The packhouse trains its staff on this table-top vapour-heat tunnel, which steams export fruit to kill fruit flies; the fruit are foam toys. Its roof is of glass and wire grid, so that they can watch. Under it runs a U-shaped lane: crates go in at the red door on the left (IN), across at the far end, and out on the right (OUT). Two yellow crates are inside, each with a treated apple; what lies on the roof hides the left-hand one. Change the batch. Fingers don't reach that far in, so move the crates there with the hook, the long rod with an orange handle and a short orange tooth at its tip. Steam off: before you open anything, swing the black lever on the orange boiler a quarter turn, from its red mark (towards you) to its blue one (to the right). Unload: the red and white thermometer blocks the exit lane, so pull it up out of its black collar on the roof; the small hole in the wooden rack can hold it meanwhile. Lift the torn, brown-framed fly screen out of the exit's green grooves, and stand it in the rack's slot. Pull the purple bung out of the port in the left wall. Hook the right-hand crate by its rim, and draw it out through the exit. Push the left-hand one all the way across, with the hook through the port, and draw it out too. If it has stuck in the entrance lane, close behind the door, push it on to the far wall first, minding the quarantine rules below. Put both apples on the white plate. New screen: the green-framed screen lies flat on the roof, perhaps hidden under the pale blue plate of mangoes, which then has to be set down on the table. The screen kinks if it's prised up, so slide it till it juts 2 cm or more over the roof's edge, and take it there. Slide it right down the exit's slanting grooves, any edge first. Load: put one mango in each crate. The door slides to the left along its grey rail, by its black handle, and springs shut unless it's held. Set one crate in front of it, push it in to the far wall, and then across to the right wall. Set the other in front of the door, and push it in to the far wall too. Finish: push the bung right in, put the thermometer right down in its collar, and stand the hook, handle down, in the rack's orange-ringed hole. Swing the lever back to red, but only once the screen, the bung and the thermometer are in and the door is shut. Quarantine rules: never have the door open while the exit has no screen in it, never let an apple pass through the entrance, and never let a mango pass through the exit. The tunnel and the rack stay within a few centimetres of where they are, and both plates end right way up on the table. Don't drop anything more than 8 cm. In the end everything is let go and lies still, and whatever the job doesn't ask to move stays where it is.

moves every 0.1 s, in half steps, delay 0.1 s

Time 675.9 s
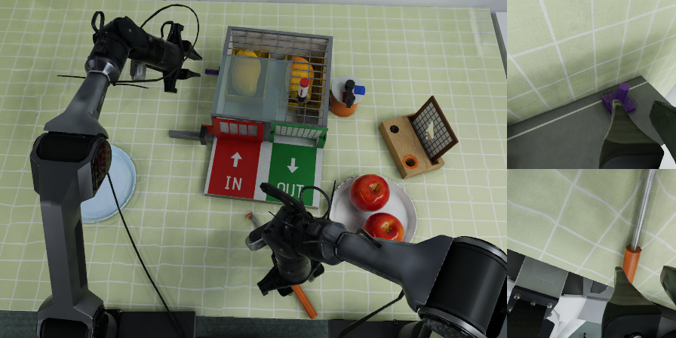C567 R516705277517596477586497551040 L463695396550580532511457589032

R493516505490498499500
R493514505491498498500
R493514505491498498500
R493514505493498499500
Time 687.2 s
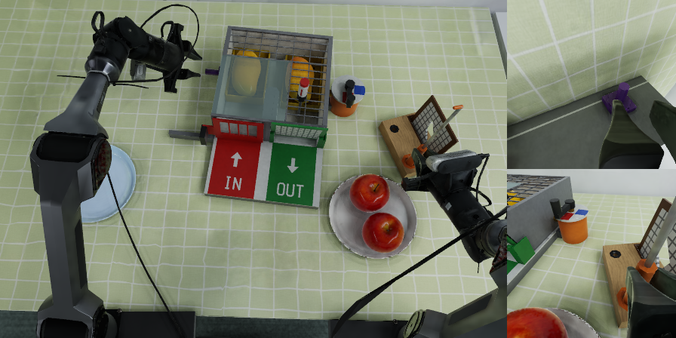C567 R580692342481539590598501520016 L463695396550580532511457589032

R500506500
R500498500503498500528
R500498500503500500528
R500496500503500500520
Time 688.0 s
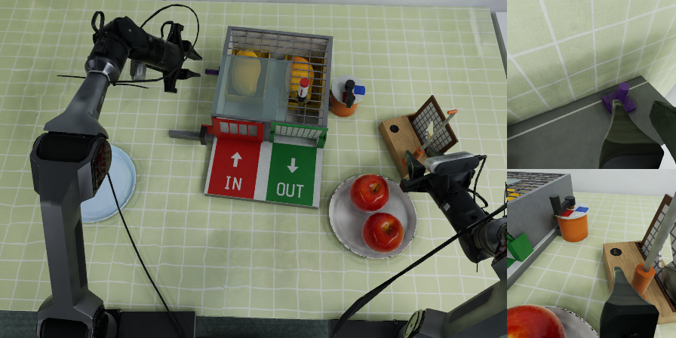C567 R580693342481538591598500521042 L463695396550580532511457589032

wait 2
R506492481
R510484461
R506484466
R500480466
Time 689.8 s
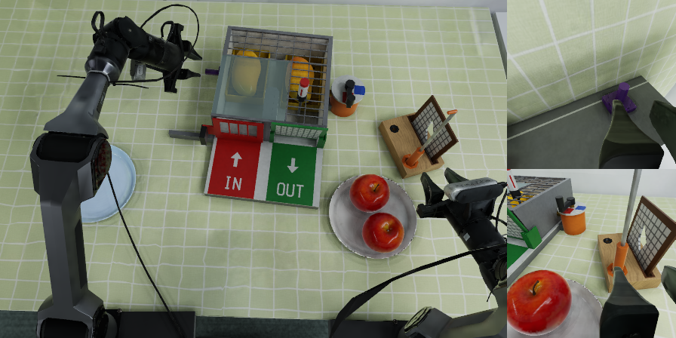C567 R584687327482538591598500520042 L463695396550580532511457589032

R496494499
R496496499
R496496499
R496496499
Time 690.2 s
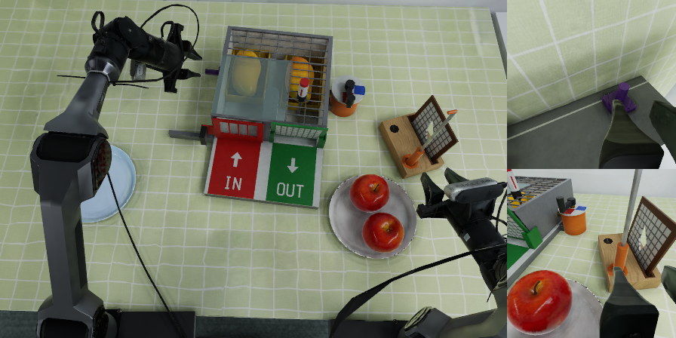C567 R584687327482538591598500520042 L463695396550580532511457589032

R497496500
hold
hold
hold
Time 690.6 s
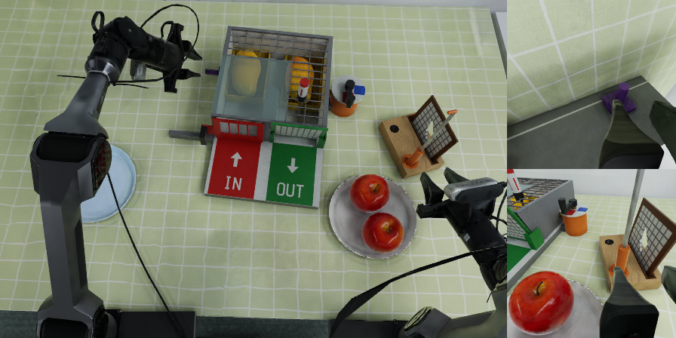C567 R584686327481537591598500520042 L463695396550580532511457589032

hold
hold
hold
hold
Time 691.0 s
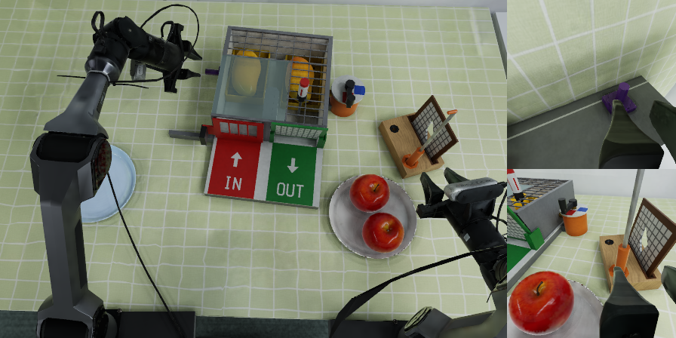C567 R584686327481537591598500520042 L463695396550580532511457589032

hold
hold
hold
hold
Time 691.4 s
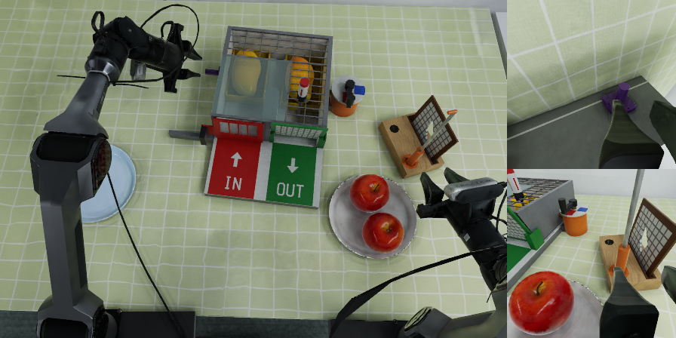C567 R584686327481537591598500520042 L463695396550580532511457589032

hold
hold
hold
hold
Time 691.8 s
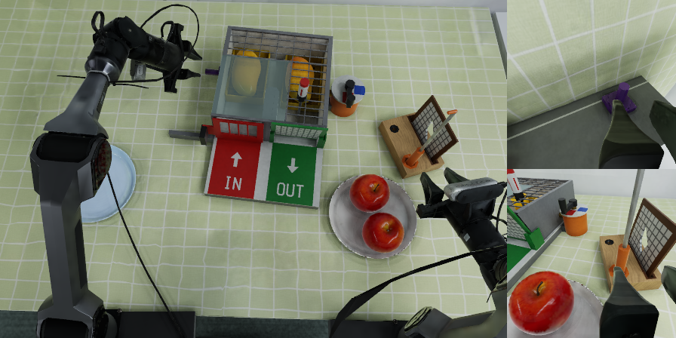C567 R583686327481537591598500520042 L463695396550580532511457589032

done
